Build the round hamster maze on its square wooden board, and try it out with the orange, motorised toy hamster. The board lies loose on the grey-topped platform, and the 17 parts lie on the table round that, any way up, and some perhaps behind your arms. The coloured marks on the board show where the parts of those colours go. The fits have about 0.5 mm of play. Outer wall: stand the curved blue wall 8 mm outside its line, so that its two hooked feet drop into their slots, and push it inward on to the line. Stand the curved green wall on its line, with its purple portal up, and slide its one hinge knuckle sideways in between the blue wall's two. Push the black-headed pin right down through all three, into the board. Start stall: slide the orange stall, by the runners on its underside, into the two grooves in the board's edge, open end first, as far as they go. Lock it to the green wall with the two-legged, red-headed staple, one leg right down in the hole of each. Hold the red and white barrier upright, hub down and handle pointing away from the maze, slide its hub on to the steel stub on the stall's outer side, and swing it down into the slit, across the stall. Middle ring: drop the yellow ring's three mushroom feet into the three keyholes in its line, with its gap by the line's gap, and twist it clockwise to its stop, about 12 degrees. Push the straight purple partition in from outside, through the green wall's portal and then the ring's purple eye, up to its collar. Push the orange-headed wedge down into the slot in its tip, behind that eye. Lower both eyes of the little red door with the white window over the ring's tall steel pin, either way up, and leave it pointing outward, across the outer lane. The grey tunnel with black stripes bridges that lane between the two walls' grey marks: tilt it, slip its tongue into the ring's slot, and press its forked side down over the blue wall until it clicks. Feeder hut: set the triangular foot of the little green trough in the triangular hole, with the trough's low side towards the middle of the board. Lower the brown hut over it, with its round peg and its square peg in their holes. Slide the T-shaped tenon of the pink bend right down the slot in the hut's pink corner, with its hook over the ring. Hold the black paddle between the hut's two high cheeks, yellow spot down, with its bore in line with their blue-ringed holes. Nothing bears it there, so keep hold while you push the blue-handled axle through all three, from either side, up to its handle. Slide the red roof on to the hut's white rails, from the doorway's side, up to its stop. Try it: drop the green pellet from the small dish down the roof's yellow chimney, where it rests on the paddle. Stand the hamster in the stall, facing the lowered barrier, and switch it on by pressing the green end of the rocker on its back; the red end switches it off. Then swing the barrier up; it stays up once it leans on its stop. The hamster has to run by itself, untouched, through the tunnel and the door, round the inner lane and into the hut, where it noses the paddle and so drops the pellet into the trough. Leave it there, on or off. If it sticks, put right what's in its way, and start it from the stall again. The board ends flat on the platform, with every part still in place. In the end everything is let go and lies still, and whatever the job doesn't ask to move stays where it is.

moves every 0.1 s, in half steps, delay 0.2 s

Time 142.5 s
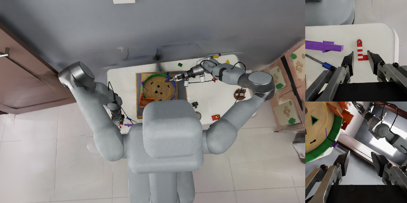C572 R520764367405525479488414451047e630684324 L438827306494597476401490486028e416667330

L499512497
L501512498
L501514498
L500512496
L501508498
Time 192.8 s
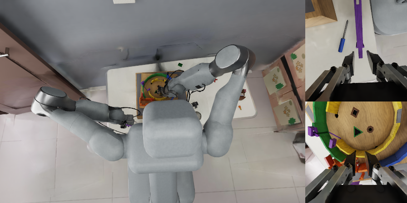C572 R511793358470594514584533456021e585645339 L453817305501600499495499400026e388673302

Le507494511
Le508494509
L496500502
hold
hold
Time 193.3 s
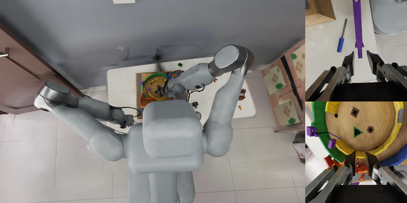C572 R511793358470594514584533456021e584645339 L452818305501600499495499400026e391672307

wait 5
L498512499
L496522500498500499500
L497518498e529494537
L499514502e538490547
L496514500
L496516500
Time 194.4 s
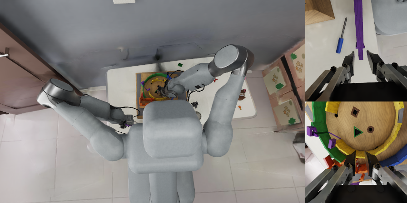C572 R510793358470594514584533456021e584645339 L452821305502600498495498400026e394672311

L499516497e530502533
L503514499e538498542
L497514498
L496512495
L499506497499500502474e518500517
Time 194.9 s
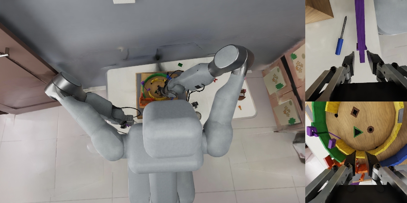C572 R510793358470594514584533456021e584645339 L451825305501600498495498400026e401672319

L501502498500500500474e518496517
L501500498500500500484
L497500498500500500491
L498500499500500500491
L500500500500500500491
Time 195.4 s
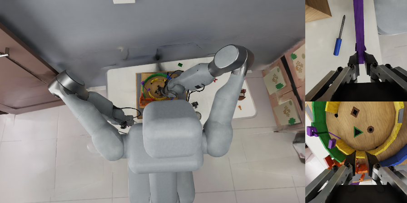C572 R510793358470594514584533456021e584645339 L451826305501600498495498400010e404671321

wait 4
R501496498 L501478503500502500490
R503494499 L501454507500504500490
R504492498502500501479 L503440520500510500490e534420505
R504492498500500500479 L503436531500512500490e548410509
R505492496500500500488 L500438537502514501490
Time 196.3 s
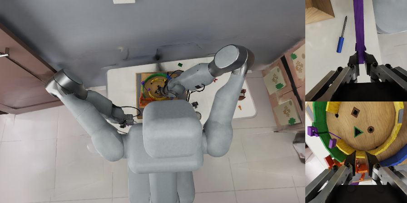C572 R510793358470594514584533457017e584645339 L451820306501600497493498400010e405665320

R503498499 L499440538502512501490
R501504498 L502438540502512501490
R500506500 L502438545502514501490
R502504501 L502462529502508501490
R501506503 L500464532503508499490
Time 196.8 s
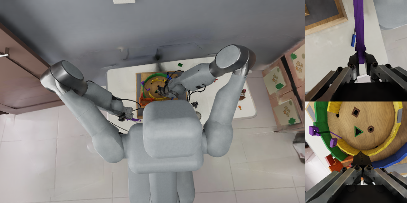C572 R511792357470594514584534457000e585644339 L452805315500600497482497402010e413645318

R499508502 L503452539500512500490
R499510502 L501444556502514501490
R500506500 L501466539504508500490
R499506502 L500472544504508500490
R499510502 L504464550500512500490
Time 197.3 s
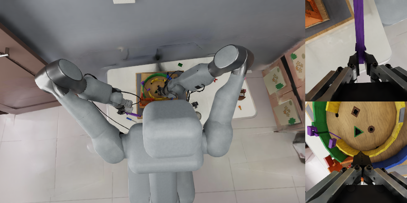C572 R510794358470594514584534457000e584646340 L452794323500600497474497404010e418633312

R499512502 L504456571503514499490
R499506502 L501474547504510500490
R499508502 L502482549503508502490
R499512502 L504480558500512500490
R499514502 L507474577503514499490
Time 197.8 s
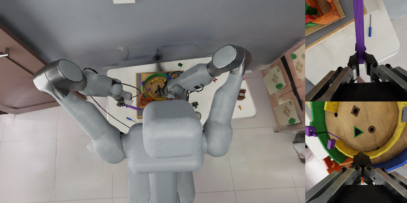C572 R509795358470594515584534457000e583647341 L453787334500600497465498406010e422628309

R499508502 L502484549502506501490
R499508502 L502492549502508501490
R498512503 L503494559500512500490
R498516503 L504492578502514501490
R499510502 L504494550502508501490
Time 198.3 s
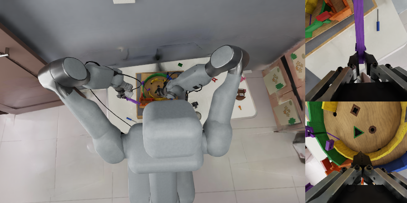C572 R509798358470594514584534457000e582649342 L454783347500600497457497410010e425628312

R499508502 L505500549500508500490
R498510503 L504504558498512499490
R498514503 L504502578502514501490
R499508502 L502502549502508501490
R499508502 L505504549502508501490
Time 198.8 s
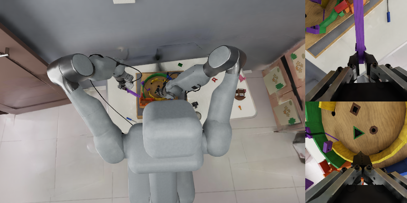C572 R508801359470594514584534457000e580652343 L455782362499600497448497414010e429631318

R499510502 L503508559500512500490e500534528
R499512502 L505510576501512498490e500542532
R499506502 L505506549501506498490
R501506503 L503510548502508501490
R499508502 L506516559500512500490
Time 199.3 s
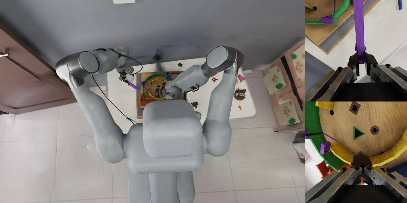C572 R507803359470594514584534457000e579654344 L455783377499600498441498419010e431638324

R499510502 L505520572500514500490e505556535
R500506500 L501514547500508500490e491540520
R501506503 L507520545501506498490
R499508502 L503528555500512500490
R499508502 L504534566502514501490
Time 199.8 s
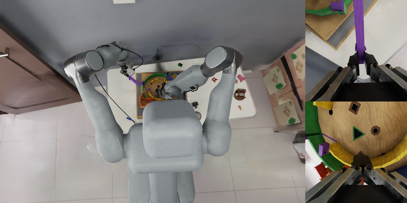C572 R507804359470594514584534457000e578655345 L456786389499600498434498425010e433647330

R500506500 L501522542502508501490e498546520
R502504501 L501522535500506500490e494548515
R502504501 L508528539499506497490
R501506503 L506530538500506500490
R500506500 L505524532502506501490
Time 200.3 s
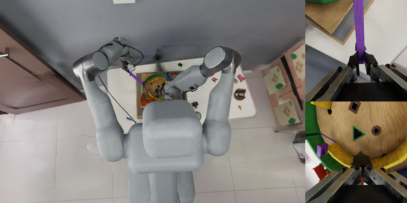C572 R506806360469594514584534457000e578657346 L457793401499600498428498431010e435659336

L502518524500506500490e495540509
R502502501 L503512515e486536504
R502502501 L509512508
R502504501 L510512503500502500490
R500504500 L507514499
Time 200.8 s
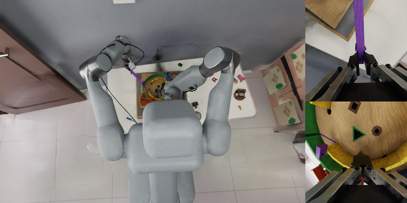C572 R506806360470594515584534457000e577657346 L458797407499600498425498434010e436668339

L510512499500504500490e488518500
R502504501 L509512500e485520498
R502504501 L512512500
L507510499
L503506499
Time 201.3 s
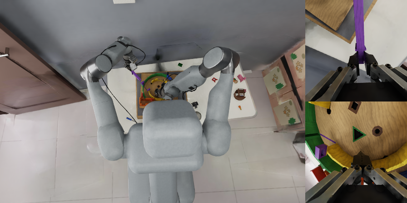C572 R506807360470594515584534457000e577658346 L460800407499600498424497435010e435672340

hold
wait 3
R500506500
R500512500
R500518500
R500520500
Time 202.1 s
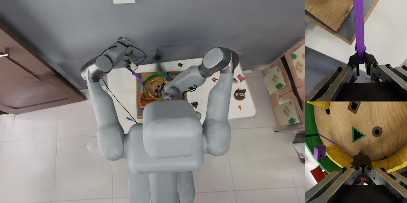C572 R506808360470594514584534457000e577658346 L460801407499600498424497435010e435673340

R500516500e497516505
R500522500e496520507
R500522496e494518506
R503520495
R500500500500500500500
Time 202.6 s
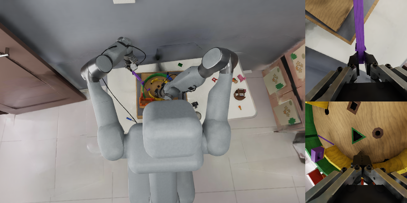C572 R505809361469594515584534457000e577660347 L460801407499600498424497435010e435673340

R500500500
R498510499
R500504500
hold
hold
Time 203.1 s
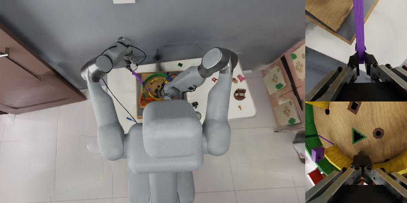C572 R505809361469594515584535458000e577660347 L460801407499600498424497435010e435673340

Le478518494
Le456538489
L505500498e460536489
L510500499
L504498500
hold
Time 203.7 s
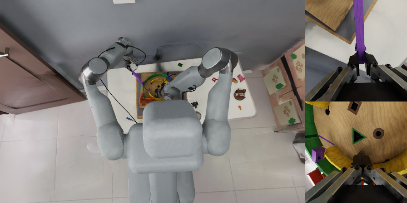C572 R505809361469594515584535458000e577660347 L460801407498600498424497435010e429678338

L497500498
L497500498
L496500500
L496500500
L497500498
L496500500
L496500500
L496500500
L496498500
L496498500
L496498500
L496500500
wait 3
L497498498
L495498497
L498498495
L504498493
L503498495
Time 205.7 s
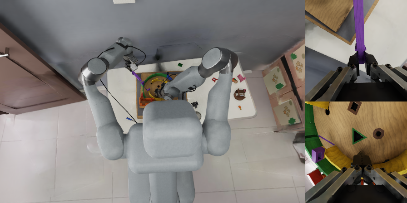C572 R505809361469594515584535458000e577660347 L460801407499600498424498435010e429678338

hold
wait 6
L501502498
L502502497502502501490
L504500493
L505500491
